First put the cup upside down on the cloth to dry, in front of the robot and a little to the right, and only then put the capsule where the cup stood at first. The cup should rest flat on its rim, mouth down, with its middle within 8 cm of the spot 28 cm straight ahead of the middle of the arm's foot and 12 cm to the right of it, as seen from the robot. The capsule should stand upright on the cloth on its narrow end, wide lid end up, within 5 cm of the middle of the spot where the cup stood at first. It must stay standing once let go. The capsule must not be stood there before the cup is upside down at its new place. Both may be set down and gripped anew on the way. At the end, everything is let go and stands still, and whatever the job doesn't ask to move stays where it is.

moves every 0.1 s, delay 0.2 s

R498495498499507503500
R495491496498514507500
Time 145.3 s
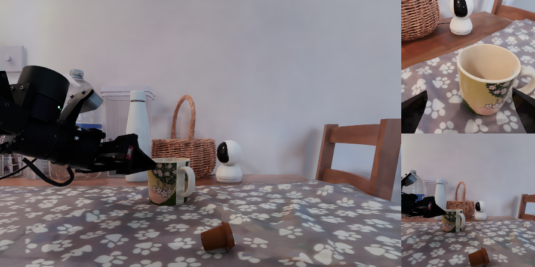C500 R479516372564533569575492434087

R493488496498518509500
R494491495497519510500
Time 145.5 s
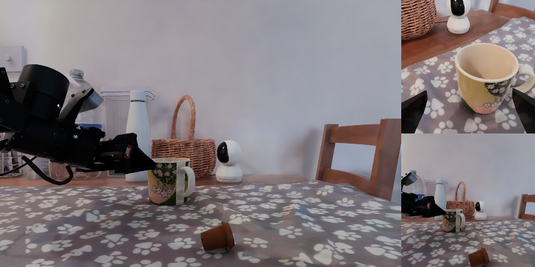C500 R479515372567535566572493431087

R494494495496520510500
R494494496496520509500
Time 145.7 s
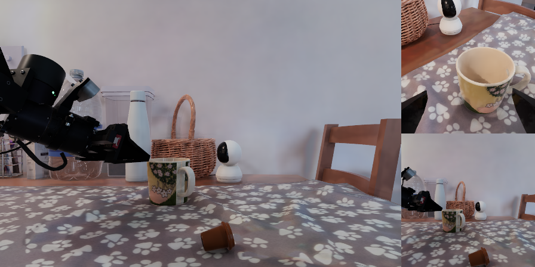C500 R477512372571539558565496424087

R494495497496520509500
R495497498496520509500
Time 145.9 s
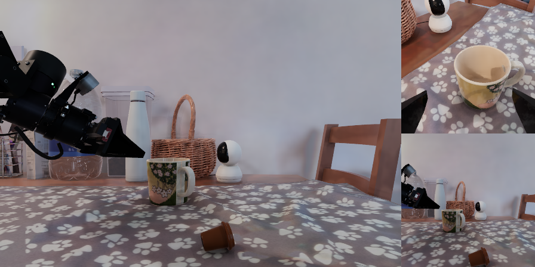C500 R476510372575544549555498417087

R495499498495520510500
R495500498495520509500
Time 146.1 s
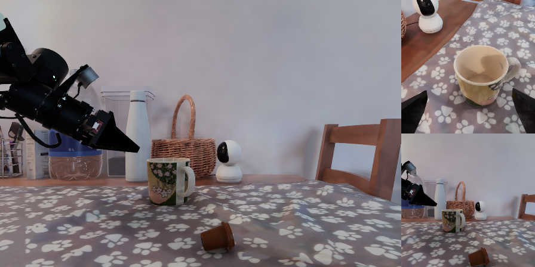C500 R475508373578549540545500411087

R497501498495519508500
R499503498495518507500
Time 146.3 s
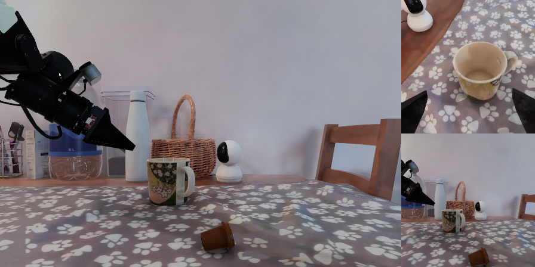C500 R474507375578555530535501406087

R500503495496512504500
R500502493497506501500
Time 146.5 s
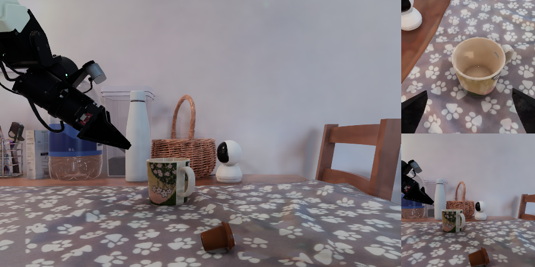C500 R474507376578559520524501403087

R500500495
hold
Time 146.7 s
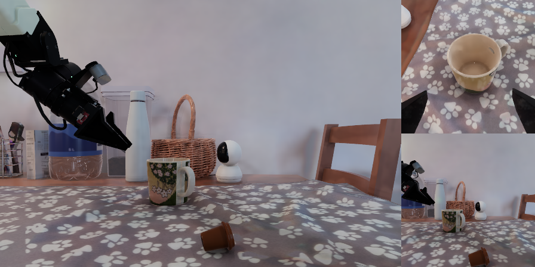C500 R473508375577562514518500402087

hold
hold
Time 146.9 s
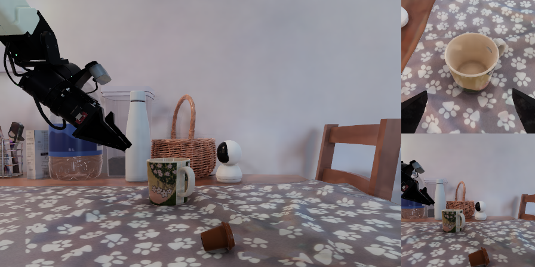C500 R473508375577562513517500401087

R508506500
R516513501
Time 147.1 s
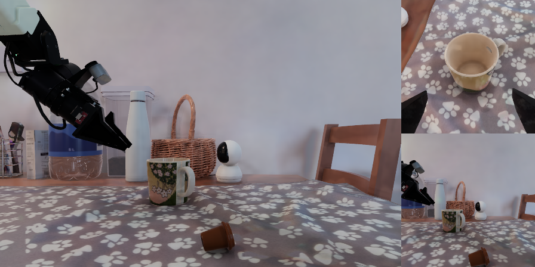C500 R473508375577562513517500401087

R520517502
R520516504
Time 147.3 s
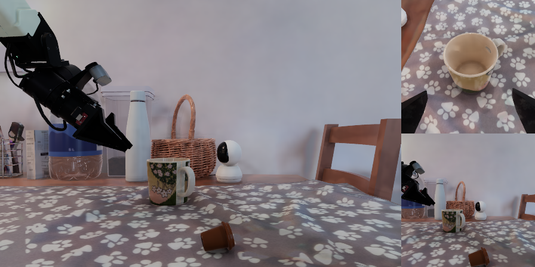C500 R475509375578562512516499401087

R517514505
R515514505
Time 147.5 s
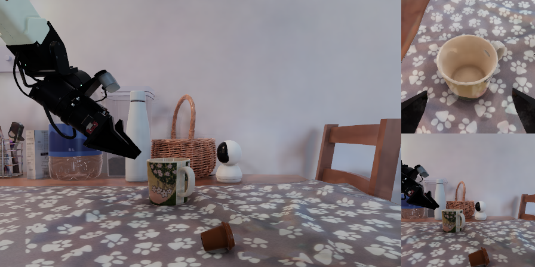C500 R479512375578561511515498401087

R515514504
R513514504
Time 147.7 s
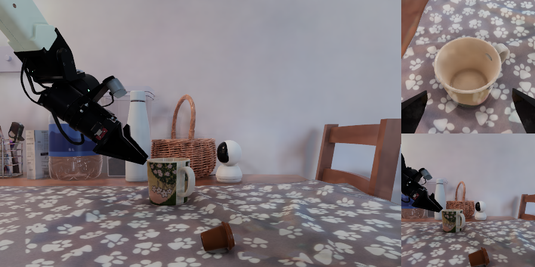C500 R483515375579561511515498401087

R512513504
R511511504
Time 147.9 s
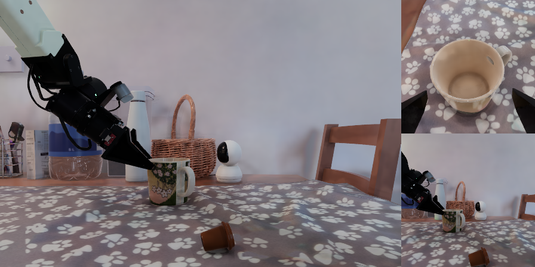C500 R485517376578561511515498401087

R507508503
R506507503
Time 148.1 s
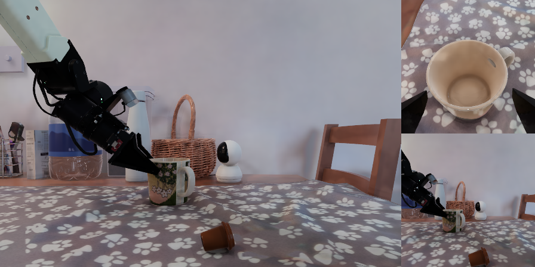C500 R487519376578561511515498401087

R506507503
R506507503
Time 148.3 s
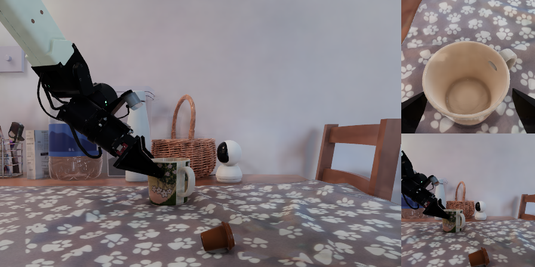C500 R489520376578561511515498401087

R504505503
R504504503
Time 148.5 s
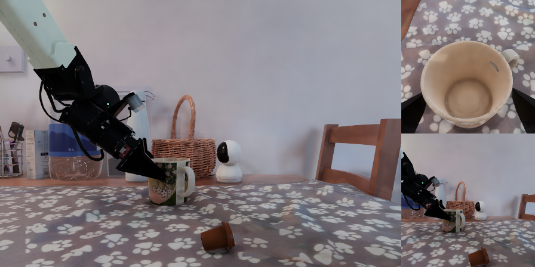C500 R490521376578561511515498401087

R505505503
R506506503
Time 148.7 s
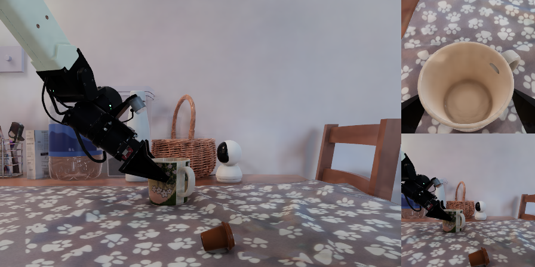C500 R491522377578561511516498401087

R504505503
R501503503
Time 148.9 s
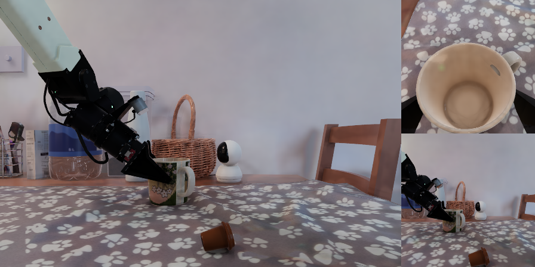C500 R492523376578561511515498401087

R500501503
R500501502
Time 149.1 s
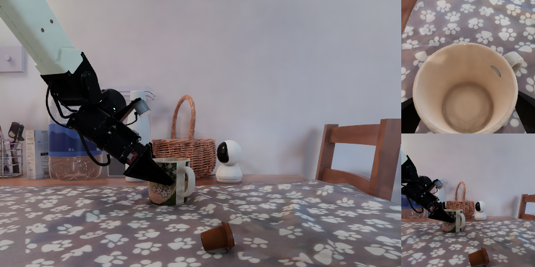C500 R492523377578561511515498401087

R500501502
R500502502
hold
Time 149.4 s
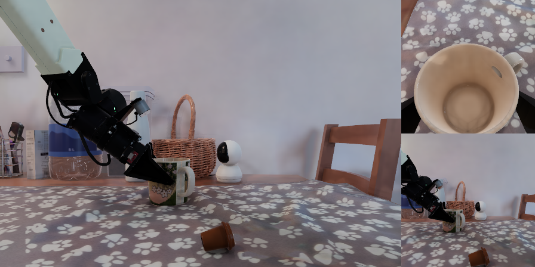C500 R492523377578561511516498401087

hold
hold
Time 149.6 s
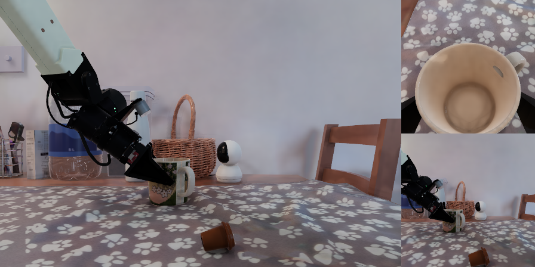C500 R492523377578562512516498401087

hold
R500500500500500500460
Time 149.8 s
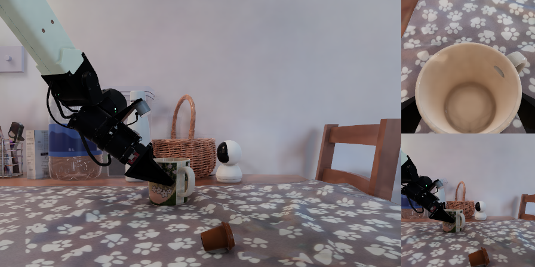C500 R492524377578562512516499401087

R500500500500500500460
R500500500500500500460
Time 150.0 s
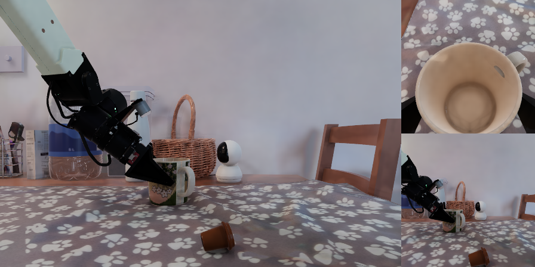C500 R492524377578562512516499401078

R500500500500500500460
R500500500500500500460
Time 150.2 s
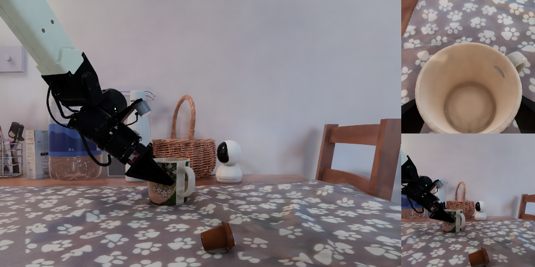C500 R492524377578562512516499401078

R497488496498498501490
R494477492495496502490
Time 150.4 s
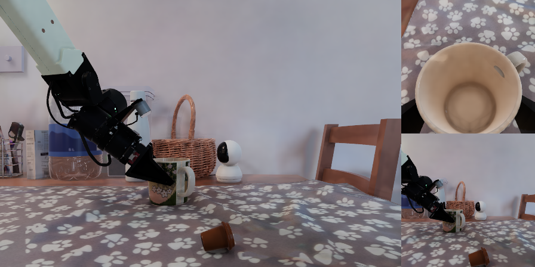C500 R492524377578562512516499401078

R488472483490491504490
R487469477487489503490
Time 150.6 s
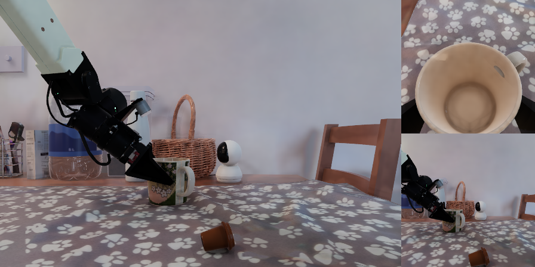C500 R492523376576564512518497402078

R484475474485488503490
R483481473484487504490
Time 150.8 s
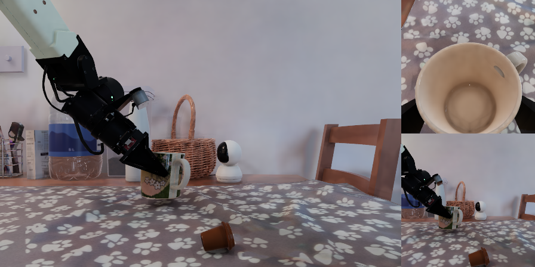C500 R489519373573568512524491403078

R483486474484486504490
R484487475485486504490
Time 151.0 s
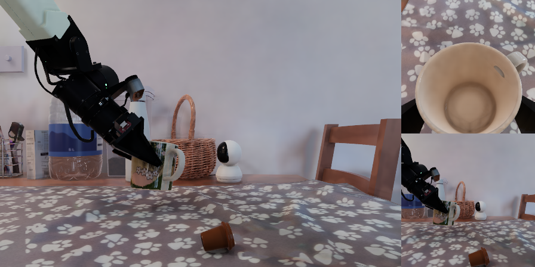C500 R486516368569572511533483407078

R485488477485487504490
R485489478485487504490
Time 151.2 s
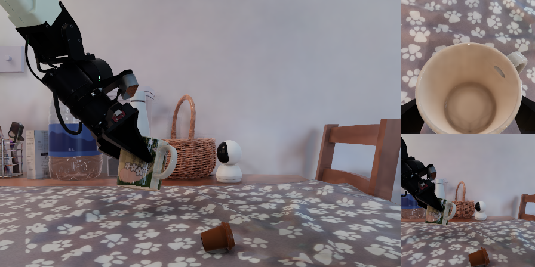C500 R482514363564576509542475413078

R486492478484486504490
R486493478484486504490
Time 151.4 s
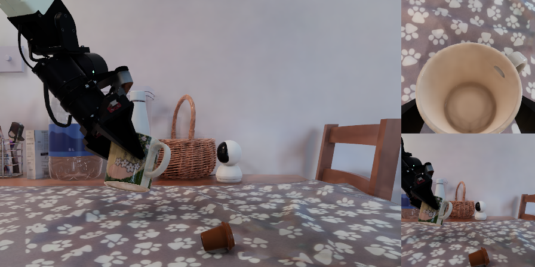C500 R479514359560579507550469419078

R487494479484486504490
R488494480485486504490
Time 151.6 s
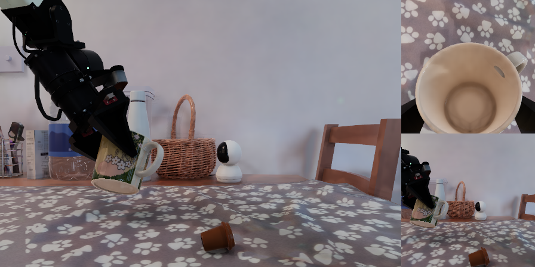C500 R476513355556583504558463428078

R489495481485486504490
R489495482484486504490
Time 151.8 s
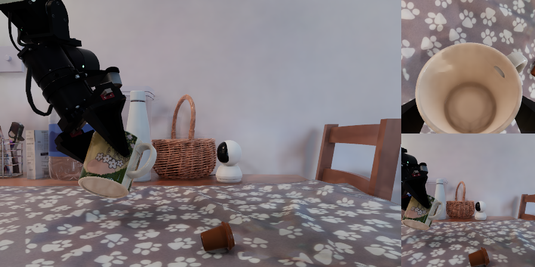C500 R472514350552586499568458440078

R489496483484486504490
R490496483484486505490
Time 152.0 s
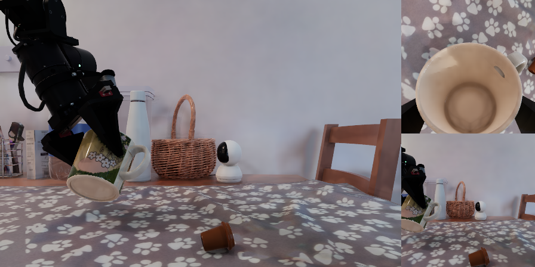C500 R470514347548587495575456450078

R491497484484486505490
R491498485484486505490
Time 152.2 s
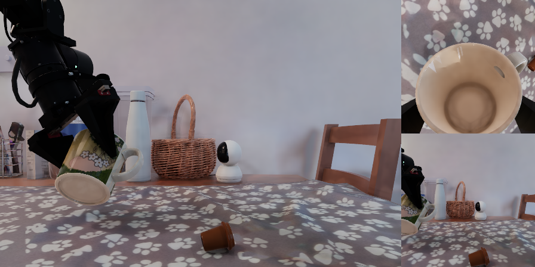C500 R468514345546588492579455458078

R491499486483486505490
R492499486483485505490
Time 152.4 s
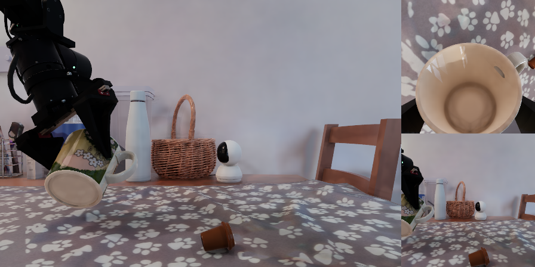C500 R467514343543589487584455470078

R493499486483485505490
R493499486483485505490
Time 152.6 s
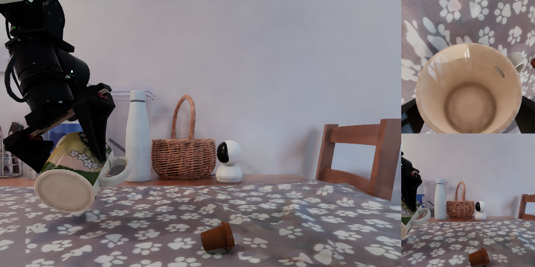C500 R465515340541589482588456482078

R493500487483486505490
R493500487483486505490
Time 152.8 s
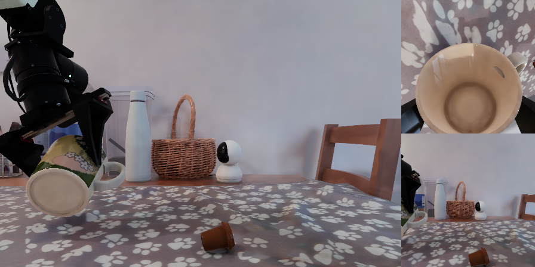C500 R463516338539589476591459494078

R494500487482486505490
R495500487482485506490
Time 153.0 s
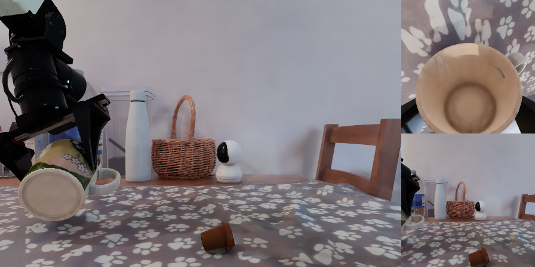C500 R462517336538588469593463509078

R497498490488490503490
R498498491489491503490
